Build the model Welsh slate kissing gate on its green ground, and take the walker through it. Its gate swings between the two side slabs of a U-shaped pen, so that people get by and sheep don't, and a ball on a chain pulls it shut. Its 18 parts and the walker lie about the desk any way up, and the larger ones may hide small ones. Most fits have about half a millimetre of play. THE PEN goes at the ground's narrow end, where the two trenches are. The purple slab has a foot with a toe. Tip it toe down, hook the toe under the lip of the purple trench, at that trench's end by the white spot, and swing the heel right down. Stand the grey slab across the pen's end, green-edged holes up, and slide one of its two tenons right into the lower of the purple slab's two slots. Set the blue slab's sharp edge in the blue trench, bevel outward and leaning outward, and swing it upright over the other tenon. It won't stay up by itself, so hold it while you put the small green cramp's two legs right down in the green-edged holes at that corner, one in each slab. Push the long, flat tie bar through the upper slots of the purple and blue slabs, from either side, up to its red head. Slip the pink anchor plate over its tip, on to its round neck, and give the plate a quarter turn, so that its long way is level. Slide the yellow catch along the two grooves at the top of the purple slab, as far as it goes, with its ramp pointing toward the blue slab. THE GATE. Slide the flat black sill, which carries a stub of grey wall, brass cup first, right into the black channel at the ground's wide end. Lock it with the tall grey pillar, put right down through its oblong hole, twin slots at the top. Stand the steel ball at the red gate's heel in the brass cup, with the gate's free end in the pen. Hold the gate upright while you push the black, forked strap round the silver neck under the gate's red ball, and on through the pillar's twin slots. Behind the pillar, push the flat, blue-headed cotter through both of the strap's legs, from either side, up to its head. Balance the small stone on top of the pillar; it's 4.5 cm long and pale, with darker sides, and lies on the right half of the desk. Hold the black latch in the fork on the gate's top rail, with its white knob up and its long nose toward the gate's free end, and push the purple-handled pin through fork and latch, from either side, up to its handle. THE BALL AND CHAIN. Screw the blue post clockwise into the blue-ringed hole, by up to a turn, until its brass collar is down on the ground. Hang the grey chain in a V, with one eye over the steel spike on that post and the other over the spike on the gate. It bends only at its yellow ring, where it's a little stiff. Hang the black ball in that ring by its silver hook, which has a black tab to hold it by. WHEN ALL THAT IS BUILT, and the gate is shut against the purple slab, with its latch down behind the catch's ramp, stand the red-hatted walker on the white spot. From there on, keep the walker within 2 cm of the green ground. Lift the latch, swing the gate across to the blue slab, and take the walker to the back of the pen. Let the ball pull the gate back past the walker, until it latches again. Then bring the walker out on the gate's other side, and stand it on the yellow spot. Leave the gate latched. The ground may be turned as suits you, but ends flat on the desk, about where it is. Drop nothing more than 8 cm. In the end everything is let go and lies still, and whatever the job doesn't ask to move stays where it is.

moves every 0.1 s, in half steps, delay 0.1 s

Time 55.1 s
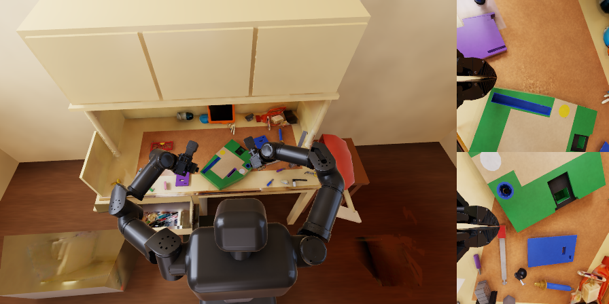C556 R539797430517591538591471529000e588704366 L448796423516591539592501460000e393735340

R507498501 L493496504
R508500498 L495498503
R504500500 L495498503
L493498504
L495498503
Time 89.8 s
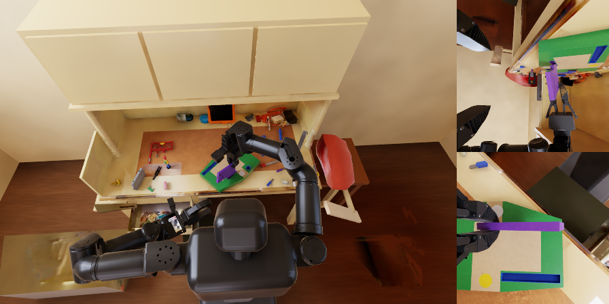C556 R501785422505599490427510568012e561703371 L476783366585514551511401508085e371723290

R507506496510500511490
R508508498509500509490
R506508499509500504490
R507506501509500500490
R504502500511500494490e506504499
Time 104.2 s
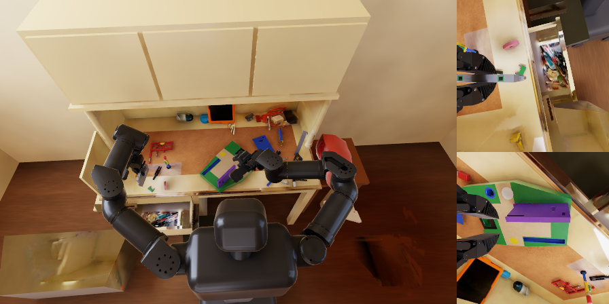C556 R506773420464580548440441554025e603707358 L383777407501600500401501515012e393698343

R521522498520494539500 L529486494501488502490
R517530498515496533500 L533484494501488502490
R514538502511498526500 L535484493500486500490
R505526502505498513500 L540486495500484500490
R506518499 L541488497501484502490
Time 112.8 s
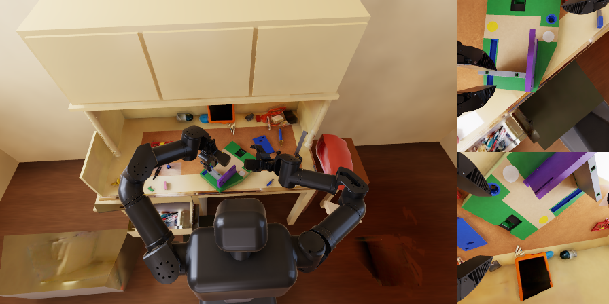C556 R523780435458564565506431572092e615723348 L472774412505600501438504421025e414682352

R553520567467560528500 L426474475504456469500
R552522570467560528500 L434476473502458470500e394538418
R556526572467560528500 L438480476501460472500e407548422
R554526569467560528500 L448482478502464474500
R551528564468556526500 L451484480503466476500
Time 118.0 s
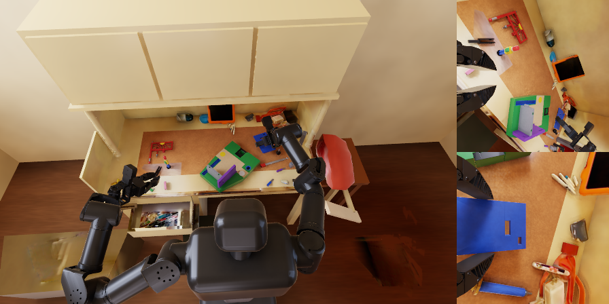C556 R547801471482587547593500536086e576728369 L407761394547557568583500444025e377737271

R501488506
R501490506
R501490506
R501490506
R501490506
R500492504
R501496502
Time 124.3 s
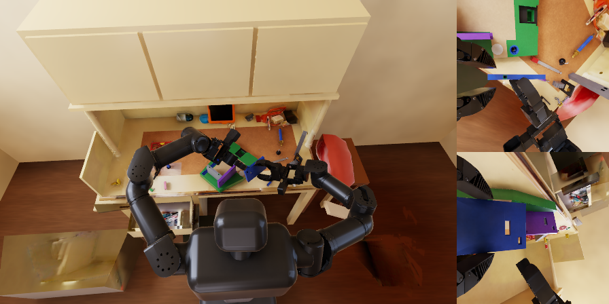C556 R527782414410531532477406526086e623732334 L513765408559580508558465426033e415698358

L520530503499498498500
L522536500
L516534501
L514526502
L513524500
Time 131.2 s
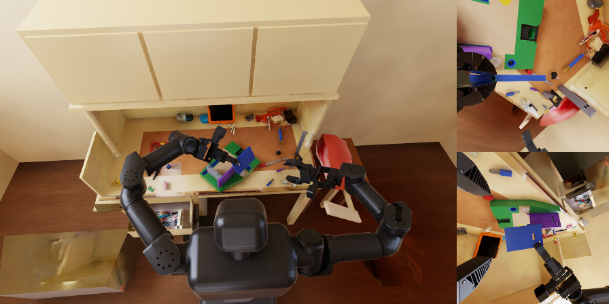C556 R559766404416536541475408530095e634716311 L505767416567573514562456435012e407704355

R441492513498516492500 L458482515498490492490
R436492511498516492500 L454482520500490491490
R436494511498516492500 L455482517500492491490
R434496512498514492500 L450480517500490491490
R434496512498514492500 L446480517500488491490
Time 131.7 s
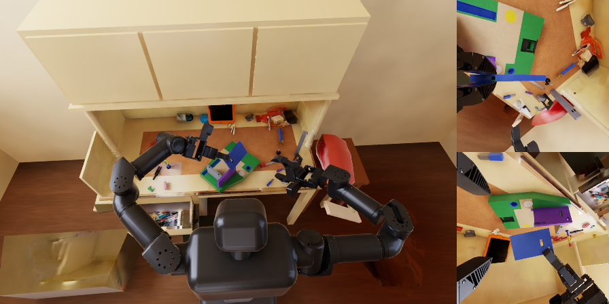C556 R545765409428544553472411537095e634715310 L493762421571568518563450441012e399705349

R434496512500514491500 L443480516500488491490
R434498512500514491500 L445480515500490491490
R434498512498514492500 L443482516502490490490e473518474
R438498510498514492500 L439482518502490490490e473520474
R448498509499510494500 L440486515500490491490
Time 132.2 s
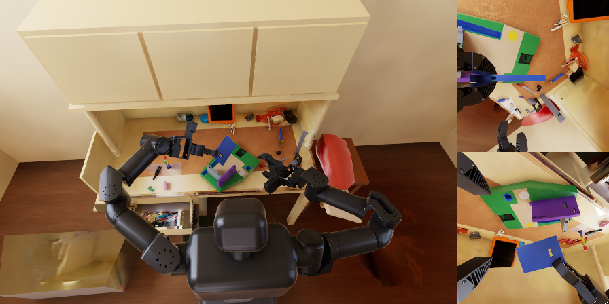C556 R530765414441551563471414543095e631721320 L479758425574563525565446446012e391707343

R458502506498508496500 L440488515501488493490
R470504507498506496500 L439490514502488495490
R471504504500504496500 L438492515502490495490
R476504506501506497500 L440498515503490496490
R474504502499506498500 L439502516502490499490
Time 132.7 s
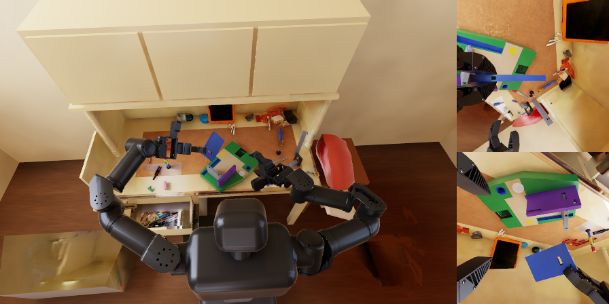C556 R522766417448554567471416545095e625726332 L464755428574558533566443451012e386709337

R475506504498506496500e476504537 L441510517502492504490
R473506505498506496500e473504539 L442518519502494508490e495512494
R475506504498504496500 L449526520503498514490e502510504
R475506504498504496500 L457530520502500517490
R479508507500506496500 L470536520501506524490
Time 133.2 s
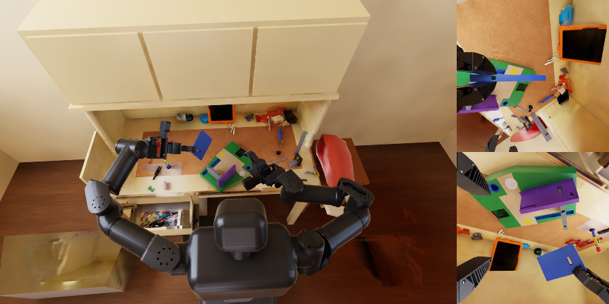C556 R516767419454556569471417548095e619729341 L449760433568563537573449453012e385710335

R479510507501506497500 L479540520502510530490
R481516507 L500542509500518530490
R484518508498504496500 L515544499497524524490
R494514505 L527538486496522513490
R496506500 L529532478494518505490
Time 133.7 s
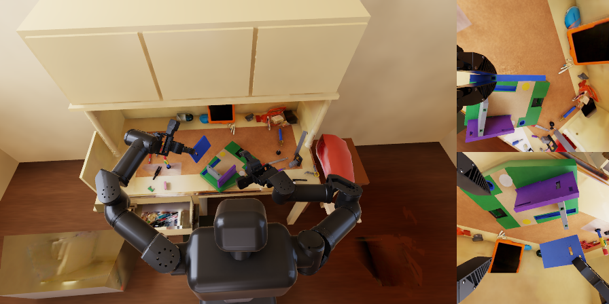C556 R511769421458557571471418549095e613731347 L448770435557577529575466443012e391708343

L526524477494514501490
L526520480495510498490
L519520481496508497490e501518502
L519520481495508496490e501520502
L517518484495504496490
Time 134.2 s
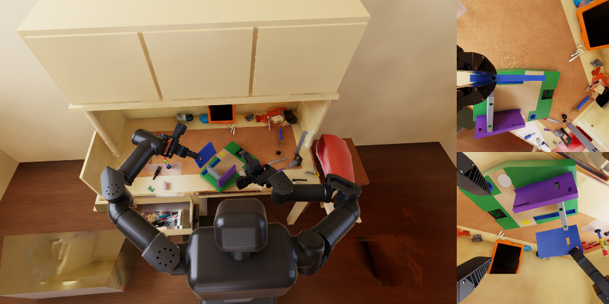C556 R511770421458557571471418549095e612732348 L454776430559578520569464437012e393710345

L511518490
L510518493
L508518494
L504518495
L504516495
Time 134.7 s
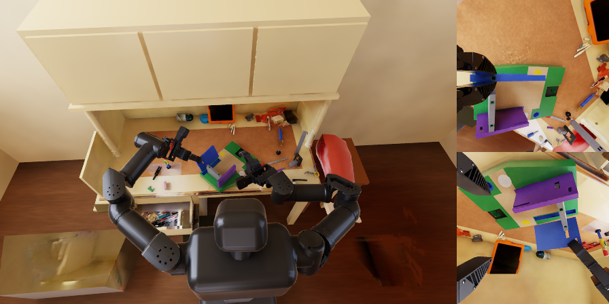C556 R511770421458557571471418549095e612732348 L456780428560578518568462437012e393713345

L504518495
L504518495
L503512494
L501506497
hold
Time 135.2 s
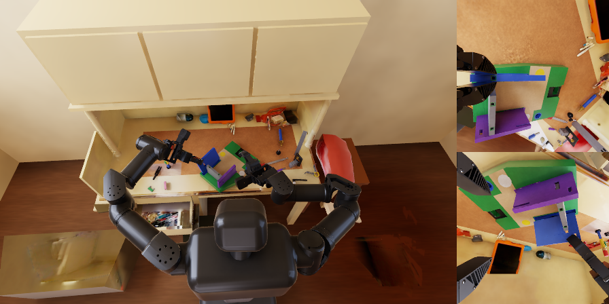C556 R511770421458557571471418549095e612732348 L457783427560578518567462437012e392714344

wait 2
L499506498503502501490
L499510498
L500512496
L502512495
L498508492
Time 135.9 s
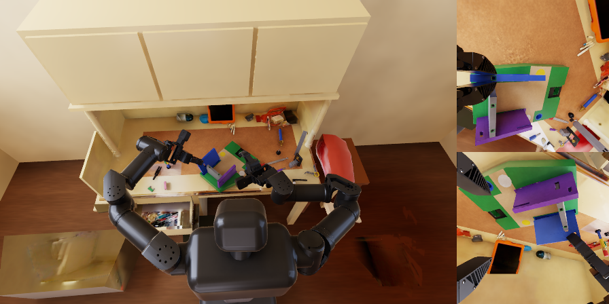C556 R511770421458557571471418549095e612732348 L457785427560578518567463436012e392715344

L494506492
L495504496
L499504498499500503490
L502506499497500506490
L504506498495500507490
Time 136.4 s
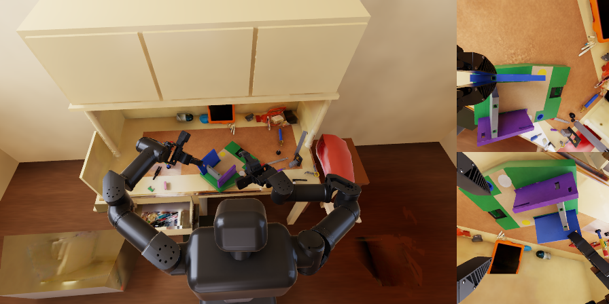C556 R511770421458557571471418549095e612732348 L457785426560578518567464436012e392715344

L504508498495500507490
L502508499496500509490
L502506499497500506490
hold
L497502499
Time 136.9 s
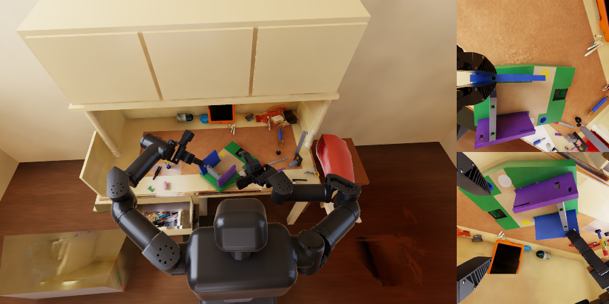C556 R511770421458557571471418549095e612732348 L458787426556582516569465436012e395714347

L497502499
L497502499
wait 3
L501506497
L503512496503500501490
L503510496
L501506497
hold
hold
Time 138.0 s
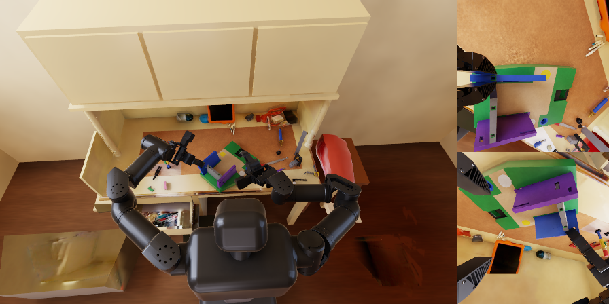C556 R511770421458557571471418549095e612732348 L458788426555582517569466436012e394715346

L500500500502500499514
L500500500500500500514
L501500502500500500512
L504498503502500499506
hold
hold
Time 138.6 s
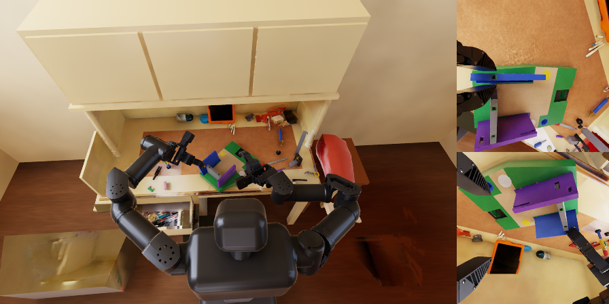C556 R511770421458557571471418549095e612732348 L458788426555582517569467436024e394715346

hold
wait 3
L492486497
L482470496
L476458497
L477456499
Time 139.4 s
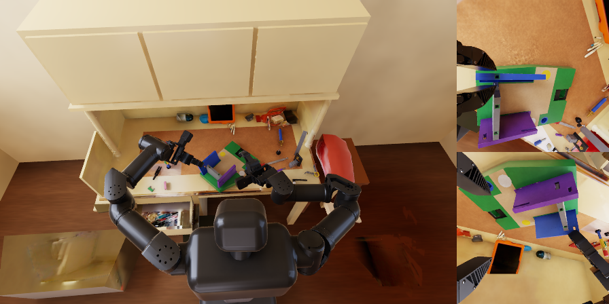C556 R511770421458557571471418549095e612732348 L456785425555582517569466436024e393714345

L478460498
L481464499
L488478499
L496492500
hold
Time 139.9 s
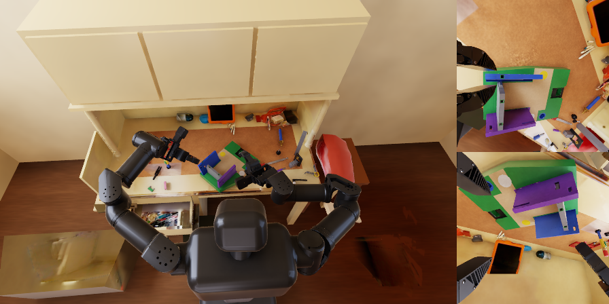C556 R511770421458557571471418549095e612732348 L452777425555581518569467436024e391710343

hold
L496496500499500503535
L493494499499500503535
L485492497500500504528
L474496493499500507512
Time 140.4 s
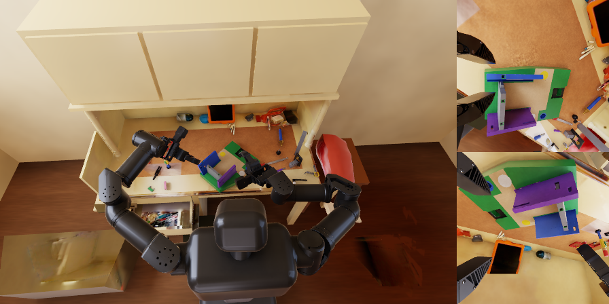C556 R511770421458557571471418549095e612732348 L452777425555582517570467436048e391710343

L445508486497500515500
L421518478493500522500
L407524474492500524500
L406526472492500524500
L406528468492498524500
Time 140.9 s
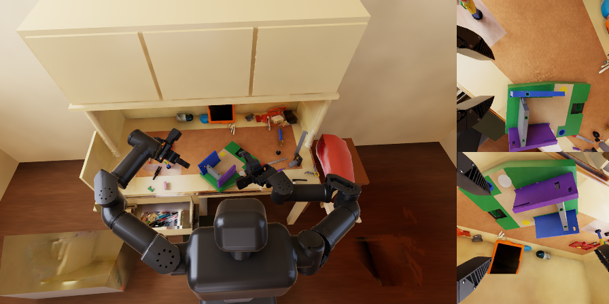C556 R511770421458557571471418549095e612732348 L434780420541590514574476437059e389707340

L406526468492496524500
L405526466492496524500
L405526464491498525500e485506481
L396528457489496526500e484508479
L396530453488494524500
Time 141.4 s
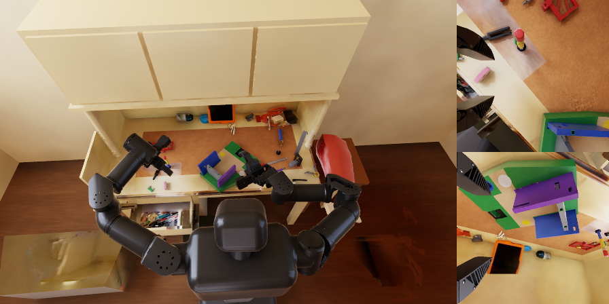C556 R511770421458557571471418549095e612732348 L409786412519598508580490440059e385706335

L400530451490494523500
L409528455491496521500
L437530465492496515500
L458530475494498510500
L480518488497500506500
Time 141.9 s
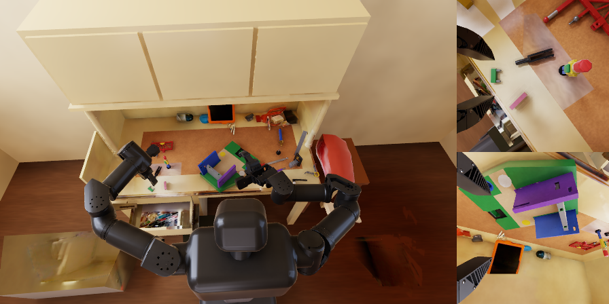C556 R511770421458557571471418549095e612732348 L388793403502600501583499444059e382707330

L492510493
hold
hold
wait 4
L499526498501502497500
L501552497503502496500
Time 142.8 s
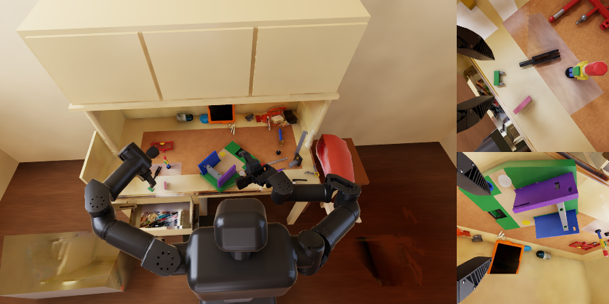C556 R511770421458557571471418549095e612732348 L387796402500600500583500444059e382708330

L500556496
L501544497
L501536502
L501534502
L501520502
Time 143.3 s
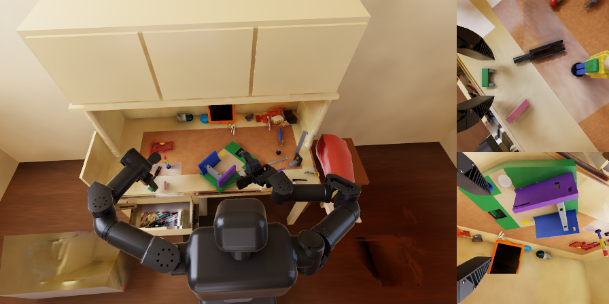C556 R511770421458557571471418549095e612732348 L387808401501600501582500443059e381713330

L501506502
L502498504
hold
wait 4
L498500501500502500460
L498500501500502500460
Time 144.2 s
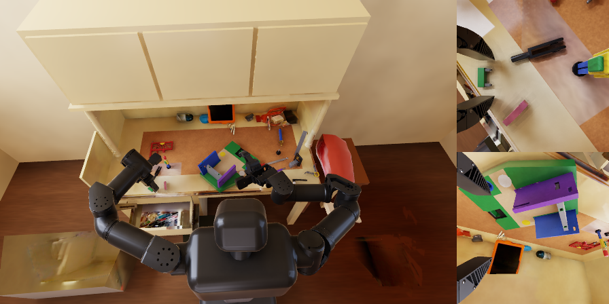C556 R511770421458557571471418549095e612732348 L387809401501600501582500443056e382714331

L499500498500500500460
L499500498500500500465
L499500498500500500468
L500500500500500500468
L500500500500500500468
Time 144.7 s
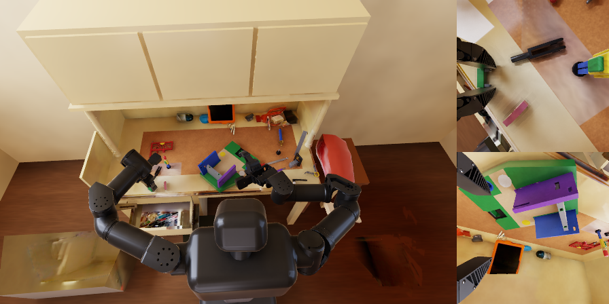C556 R511770421458557571471418549095e612732348 L387809401501600501582500443032e382714330

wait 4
L500482500
L500466500
L499454503
L500454500
L499458503
L499462503
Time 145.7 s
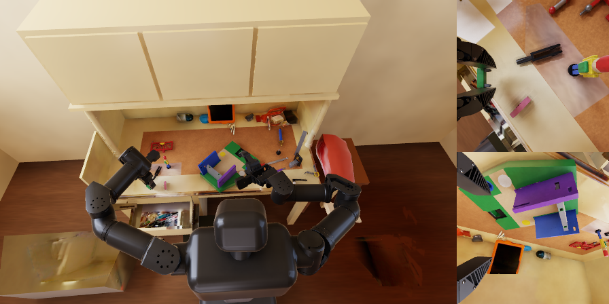C556 R511770421458557571471418549095e612732348 L387801401501600501582499443032e381711329

L500478500
L500492500
hold
hold
hold
R500500500500500500460 L485490515507512510490
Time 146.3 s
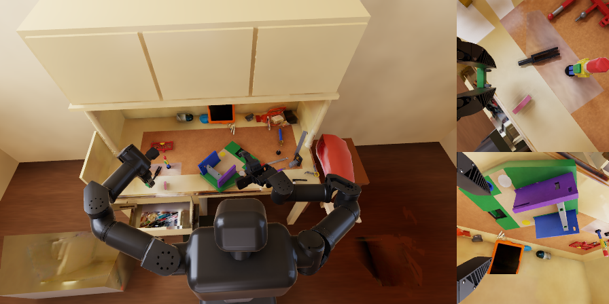C556 R511770421458557571471418549095e612732348 L387797401501600501582500443033e381709329

R500500500500500500460 L470482529516522521490
R500500500500500500460 L473482534519526524490
R500500500500500500460 L476486535519526524490
R500500500500500500471 L477488534517526523490
R500500500500500500481 L482488534517526523490
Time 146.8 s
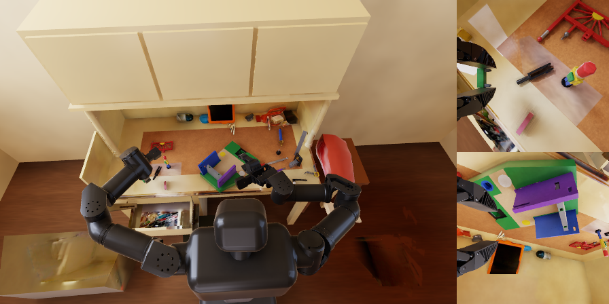C556 R511770421458557571471418549046e612732348 L380793409485597516568523430033e379708325

R500500500500500500491 L485486537519530524490
L489484540521532523490
L492480540522534525490
L495476543524536528490
L502472539525540530490
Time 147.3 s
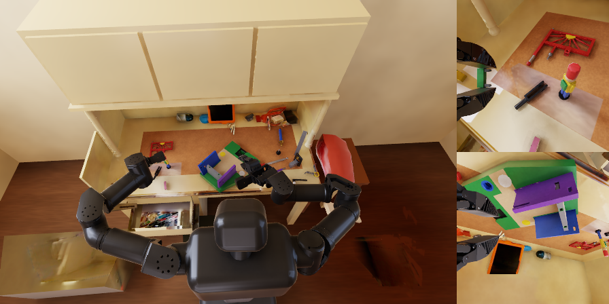C556 R511770421458557571471418549032e612732348 L376789419472588538542547422033e377708321

L510472536525544530490
L515472528525544530490e483526450
L518472522525544530490e483530446
L523476510525546530490
L525476505524548533490
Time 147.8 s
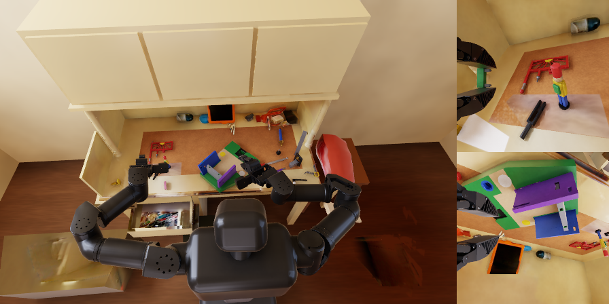C556 R511770421458557571471418549032e612732348 L378778429471564571490572431033e373714309

L525482492522546534490
L525482487522546534490
L525490478518546534490
L522496473516544535490
L522502464518548538490
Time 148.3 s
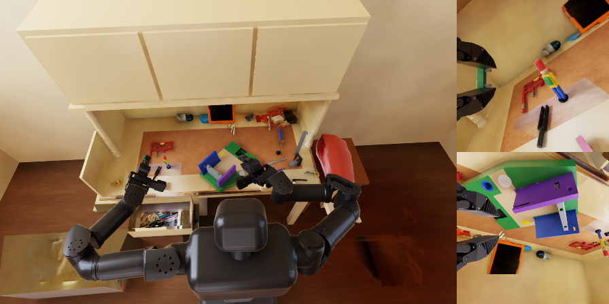C556 R511770421458557571471418549032e612732348 L386772427491541591442572462032e371720292

L526504459518554543490
R473484492507486501500 L530508457516556544490
R448468482516474501500 L535506459517560545490e501488477
R421470469523458501500 L546506463517562545490e499482494
R401480457526446502500 L551512464514562544490
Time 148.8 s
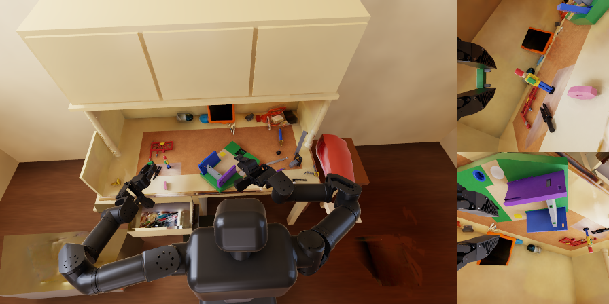C556 R506767419452553570467415542032e612731348 L395772418523528593413548507032e372722282

R418496450521448505500 L564510471513564543490
R435502448517454507500 L569504477515566542490
R459508443512456510500 L577500483517566541490
R470510439506454512500 L576500485519566540490
R499504455502462512500 L578498484516568539490
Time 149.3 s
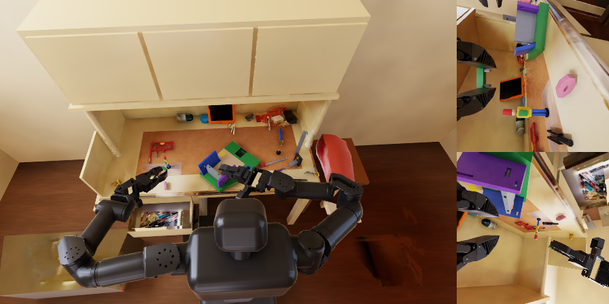C556 R485764405420537548462408507032e614730347 L412774410562533571423509563032e371720287

R516498467498470514500 L576498485516568539490
R516492487496480513500 L571494490519566540490
R507490501495486512500 L568498492519566540490
R479498511497494508500 L560498494519564540490
R455508517 L553498497519562540490e518498574
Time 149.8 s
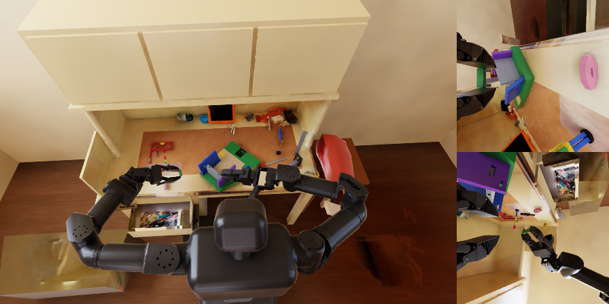C556 R485763397407526525473404500032e616728345 L433775405579554528483475595032e373716307

R442514510 L542496503518560543490e523500574
R446518513 L541498506520560542490
R446520513e454508537 L534496514521560545490
R446520513e453506536 L528492519523560549490
R444516514 L524484533525556548490
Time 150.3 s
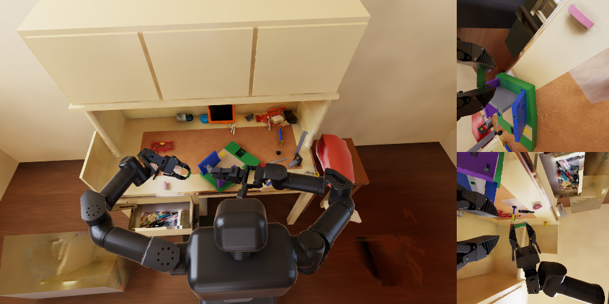C556 R471766401406525525474403500032e606732353 L442776405558581500547466581032e379714326

R445516515 L520482539525552548490
R448514513 L515488537520540539490
R454516511 L514494531518530529490
R474512507 L505500518508514516490
R492508502 L505498504503504505490
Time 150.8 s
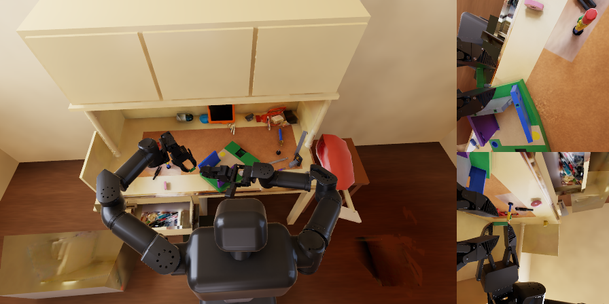C556 R459769404406525525474403500032e595734360 L446774412527596500582477552032e389708340

R500504500
R499504498
hold
hold
hold
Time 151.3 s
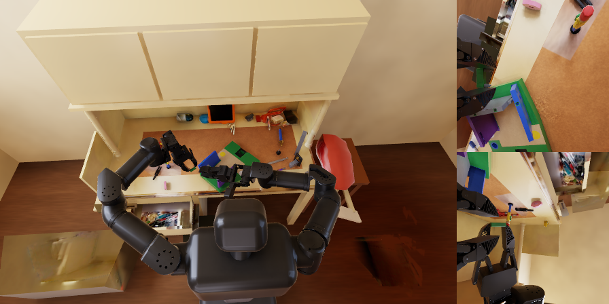C556 R458769404406525525474403500032e594735360 L447774413526597501583477551032e389708341

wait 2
R484506504
R466512509
R464512510
R472510510
R476508510
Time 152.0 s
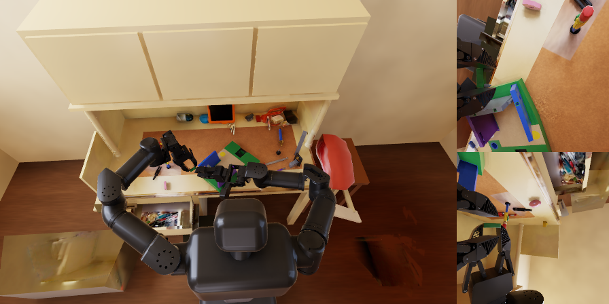C556 R453771405406525524474403500032e589736362 L447774413526597501583477551032e389708341

R477508508
R479506507
R479506507
R487504505
R496502505
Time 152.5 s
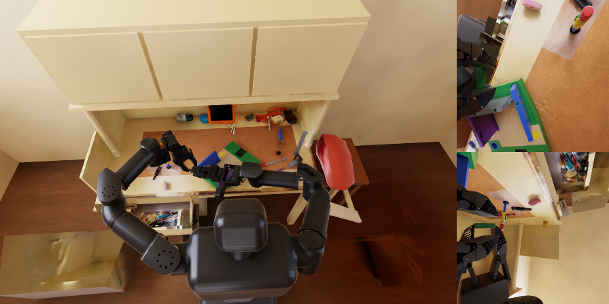C556 R447773407406525524474403500032e583737364 L447774413526597501583477551032e389708341

hold
hold
hold
hold
R500498500500500500469
R500498500500500500469
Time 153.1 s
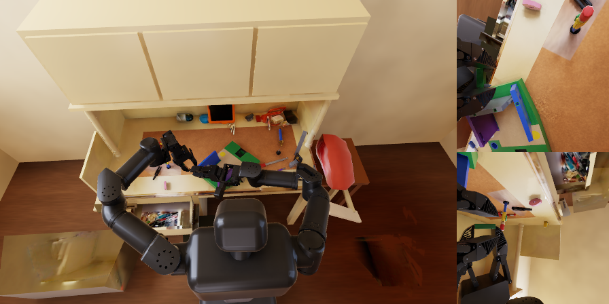C556 R447773407407525525474403500028e583737364 L447774413526597501583477551032e389708341

R500498500502500499477
R500500500502500499493
R500500500500500500493
R500500500500500500493
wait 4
L500500500500500500514
L500500500500500500514
L500500500500500500512
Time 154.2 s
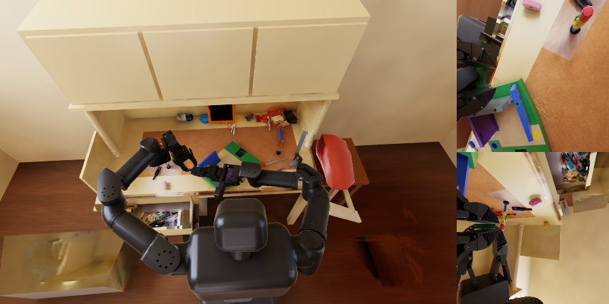C556 R447773407407525525474404500008e583737364 L447774413526597501583477551036e389708341

L500500500500500500506
hold
hold
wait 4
L494478501
L487454500
